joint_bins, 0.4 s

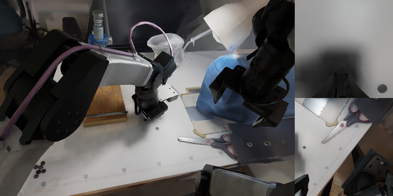R joints -25 61 69 -91 4 29, 136 -306 228, 8 -11 -99, -81 -58 1, 89. L joints -53 136 103 -40 4 14, 305 -189 14, 12 -27 -95, -92 -38 -1, 9. Camera -78 7 563, 62 -27 -74, -25 -96 14

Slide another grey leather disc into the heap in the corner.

128 128 128 128 128 128 255 131 109 91 147 130 131 24
